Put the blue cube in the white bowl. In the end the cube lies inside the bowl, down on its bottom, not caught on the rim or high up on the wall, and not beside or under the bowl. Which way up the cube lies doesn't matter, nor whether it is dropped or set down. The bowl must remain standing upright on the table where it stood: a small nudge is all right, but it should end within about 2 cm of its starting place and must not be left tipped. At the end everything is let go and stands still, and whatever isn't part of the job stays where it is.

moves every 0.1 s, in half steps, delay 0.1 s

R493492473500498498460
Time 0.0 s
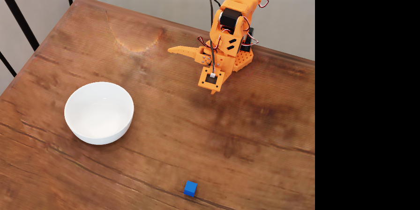C554 R524675382481591462595507470114

R487484447502496498460
R486484437505498495460
R487486429505498495460
R489488429503498496469
R494492454502498498482
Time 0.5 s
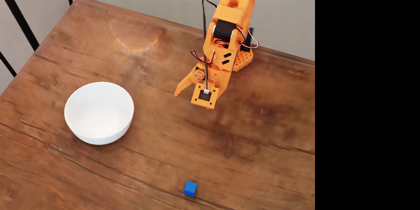C554 R520672366484592464595505470047

R494494454502500498495
R492494438
R491492427500500496500
R494496452
R496498452502500498500
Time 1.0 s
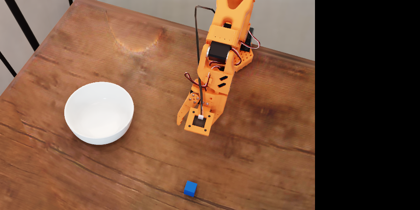C554 R517670353485592463595503469042

R498500440503500496500
R498498434501500496500
R498502456
R499506464504500498500
R502510466504502498500
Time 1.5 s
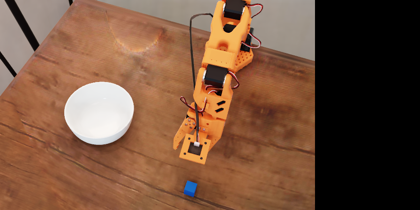C554 R515670339487592464595501468042

R502508468
R503506475504500498500
R503506479
R502504484
R502504488
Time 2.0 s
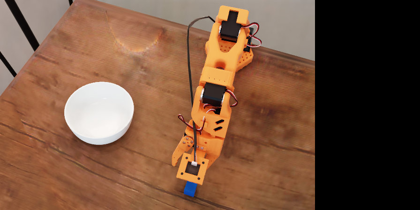C554 R515672333488593465594500467042

R502504488
R504506487502500498500
R504504487
R505502493
R504500498
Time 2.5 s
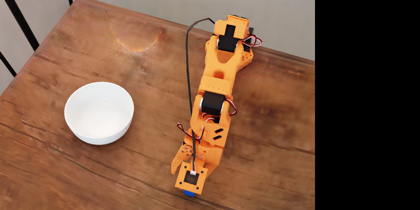C554 R514673330488593465594499467042

R504500501
R504502501
R504502501
R504500501
hold
hold
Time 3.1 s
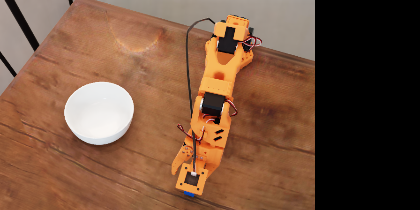C554 R515673330489593465594499467042

hold
R501510496
R503520490498502498500
R500524488
R498520486
R497516488496500500494
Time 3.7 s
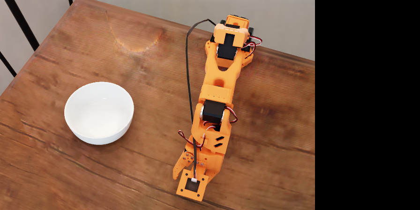C554 R515677328489594467594499466042

R497512492498500500494
R497504494498500500460
R498500496498500500462
R498500498498500500475
R498500500500500500483
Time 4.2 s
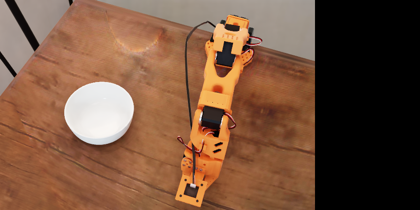C554 R515679327489593465594499466018

R500500498500500500483
R500500498498500500483
R500482504
R501466508
R496446513500502500490
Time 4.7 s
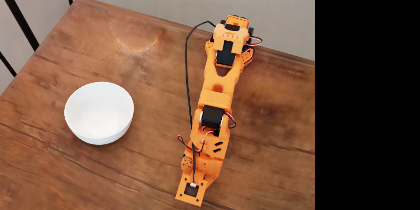C554 R515676328489593466594499466018

R490436519500506500490
R491454509496504500490
R496480500
R498496500
R496496500
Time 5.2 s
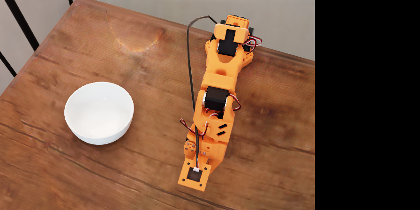C554 R516669330489594466594498466018

R498496500
R498496498
R498496500
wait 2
R475490513500504502490
R451482528502506504490
R438480538505508505490
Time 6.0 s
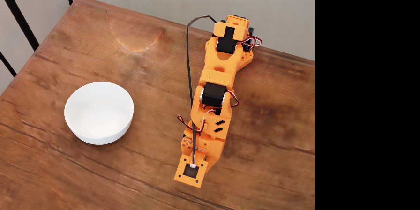C554 R511666332487593466593500463017

R443482541507506505490
R445482541505506505490
R465490527502504504490
R466494531504504501490
R453492540506506503490
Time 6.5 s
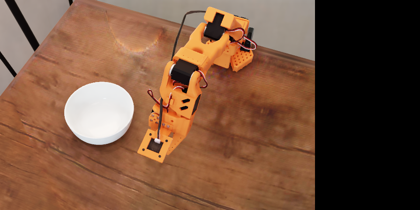C554 R499662340481593469591505459017

R442488550506510503490
R466492531504504503490
R463494529502504504490
R453498540504506503490
R444500549504510503490
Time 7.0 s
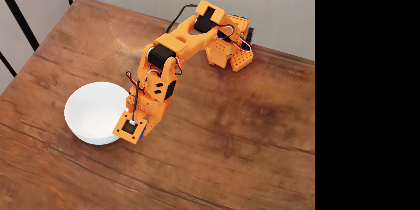C554 R486660351477594475588509453017

R466500531502506504490
R468516530504504501490
R459528539506504501490
R453532544506508501490
R469524528506504499490
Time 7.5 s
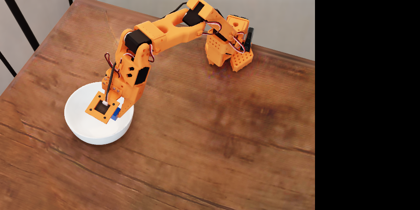C554 R476663361472594480585514448017

R480530515
R485534506502498502490
R487536508
R491534507504498500490
R493528507
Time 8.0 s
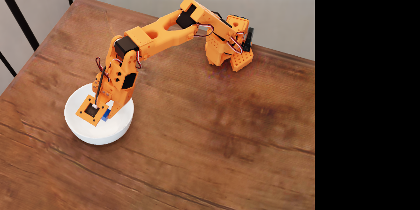C554 R472669363472594482584515449017

R495524505
R495520505
R493520505502498500490
R493520505
R495520505
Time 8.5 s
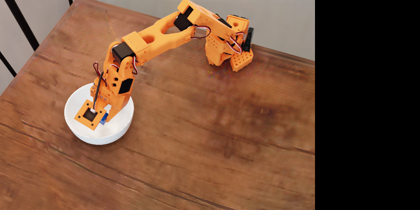C554 R470673364472594483585516450017

R496514502
R498510502
R500506502
R500506502
R498506500
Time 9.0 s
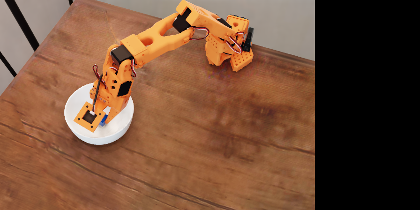C554 R470675364473595483585516450018

R498504500
hold
hold
hold
R500498500500498500517
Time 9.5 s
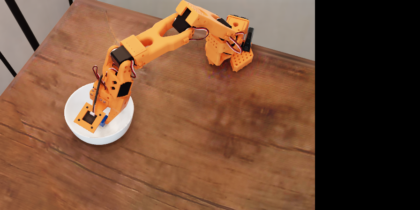C554 R470675364472595483585516450018

R500498500502498500517
R500498500500500500514
R500498500
R502482502
R504466503498500502500
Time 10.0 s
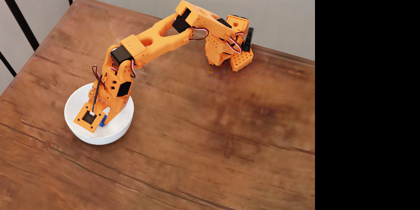C554 R470675364473595484586516451032

R507438505495500507500
R513418506495500507500
R513424506495500507500
R508432503495500507500
R504458501
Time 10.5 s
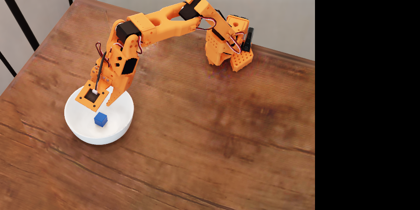C554 R472658366468593480585518450032

R500484500
R502504502
hold
hold
hold
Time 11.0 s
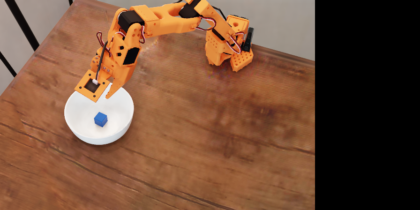C554 R472655366466592479584519450032

hold
hold
hold
hold
hold
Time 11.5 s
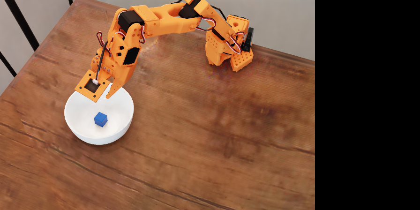C554 R472656366467592479584519450032

hold
hold
hold
hold
hold
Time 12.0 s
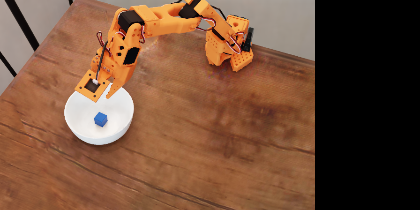C554 R472655366467592479584519450032

hold
hold
hold
hold
hold
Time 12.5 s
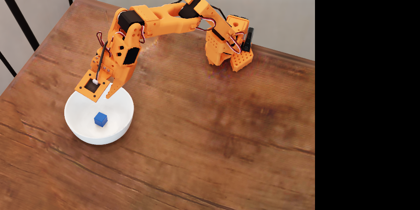C554 R472655366467592479584519450032

done
